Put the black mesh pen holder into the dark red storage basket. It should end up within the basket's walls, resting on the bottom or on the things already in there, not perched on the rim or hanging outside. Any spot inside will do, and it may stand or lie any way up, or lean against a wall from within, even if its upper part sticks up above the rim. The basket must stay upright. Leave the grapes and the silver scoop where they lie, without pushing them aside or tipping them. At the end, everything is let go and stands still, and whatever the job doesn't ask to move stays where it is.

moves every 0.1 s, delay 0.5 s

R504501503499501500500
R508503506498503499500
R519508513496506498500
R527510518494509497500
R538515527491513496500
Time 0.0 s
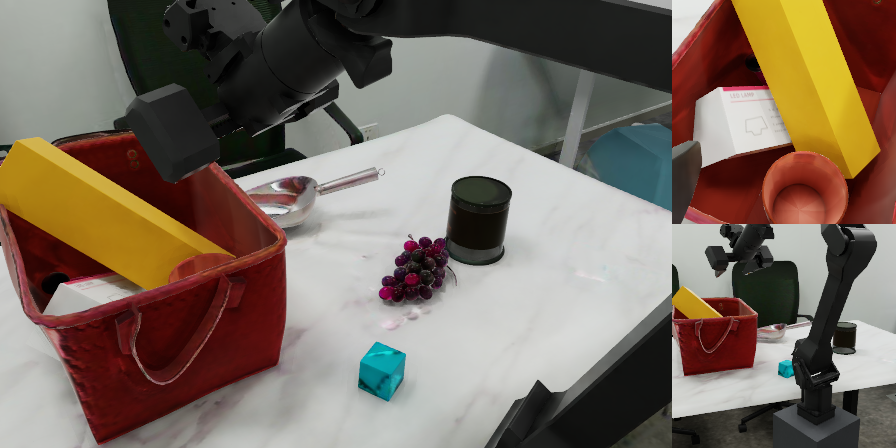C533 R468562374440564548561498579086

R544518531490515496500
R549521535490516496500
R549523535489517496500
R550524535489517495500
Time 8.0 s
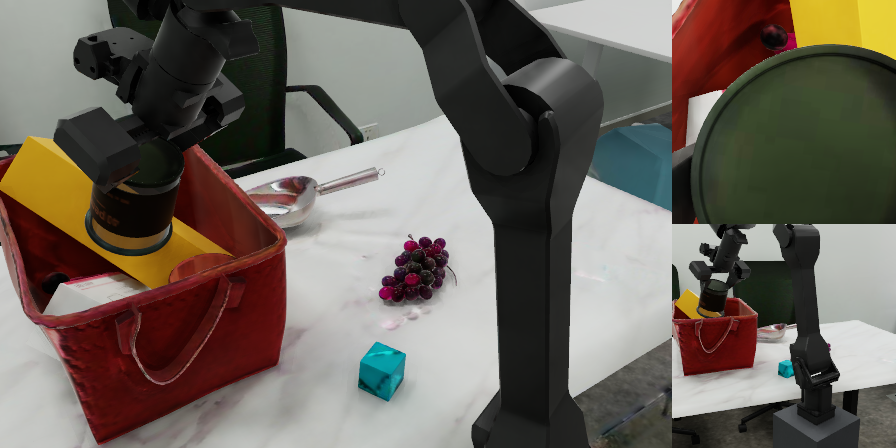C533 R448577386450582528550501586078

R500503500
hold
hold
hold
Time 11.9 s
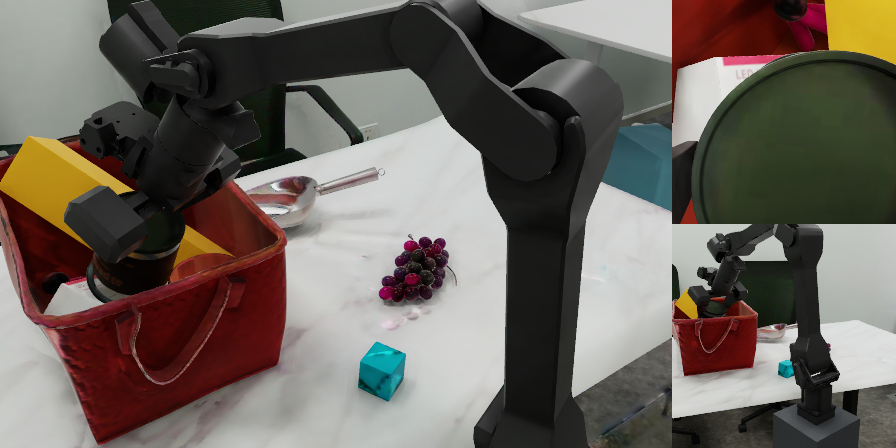C533 R447592384449581528547500588087

R510464495
R508466496
R505469497
R503479499
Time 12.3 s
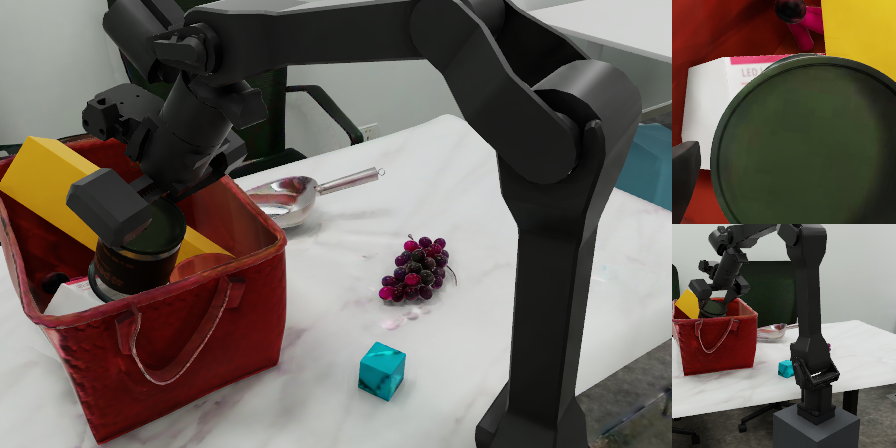C533 R449586382449581527547500588087

R502486500
R501495500
hold
hold
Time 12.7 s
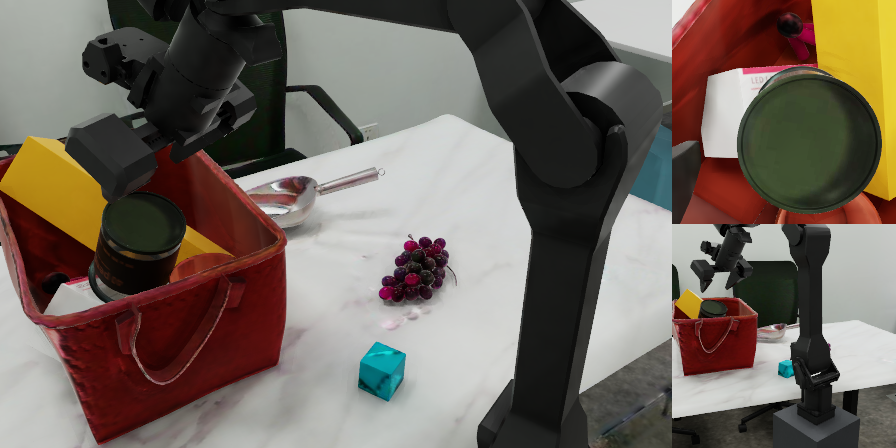C533 R452573381448581528547500588087

hold
hold
hold
hold
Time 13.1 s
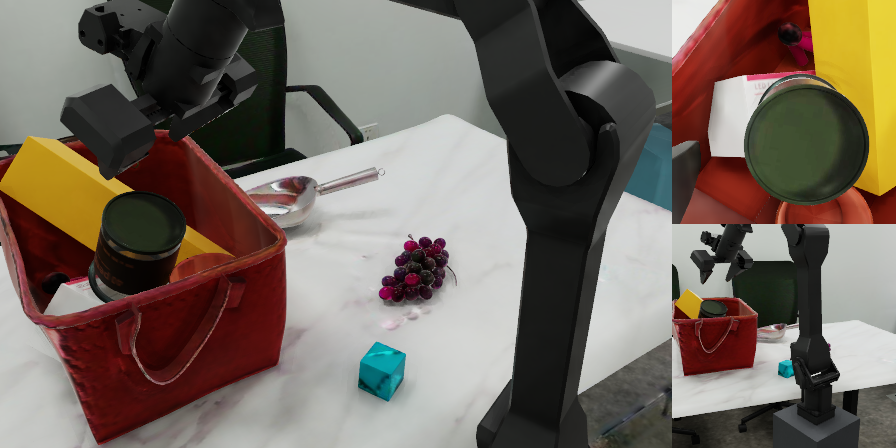C533 R453568380448581527547500588087

hold
hold
hold
hold
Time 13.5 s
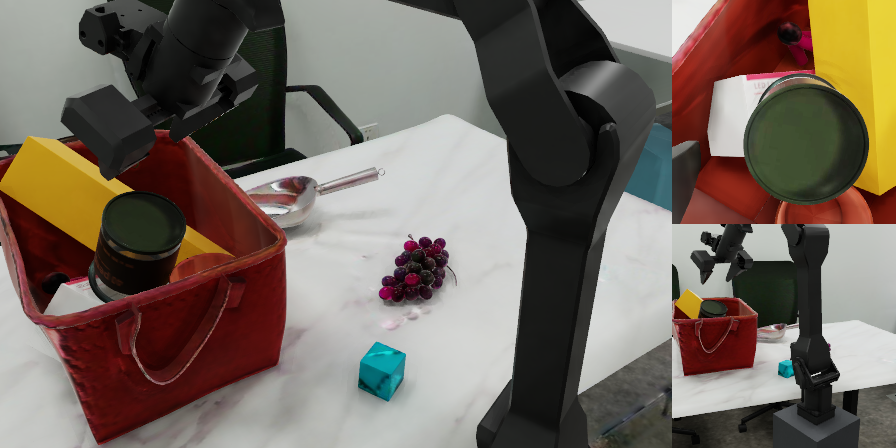C533 R453568380449581527547500588087

hold
hold
hold
hold
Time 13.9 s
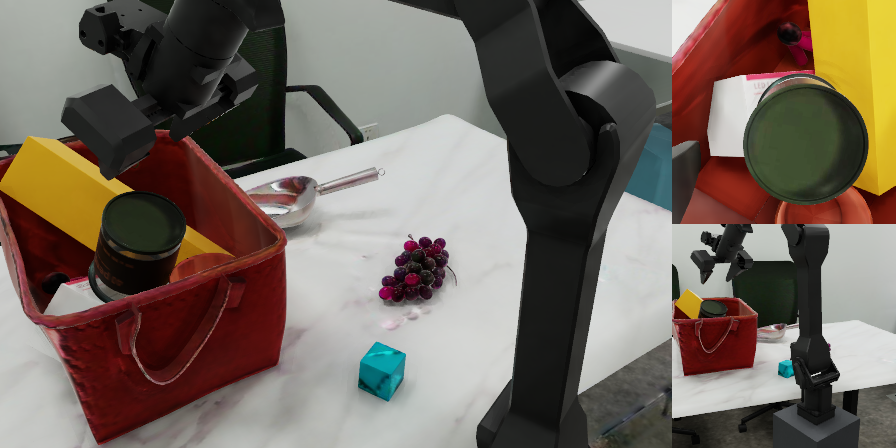C533 R453568380449581527547500588087

done
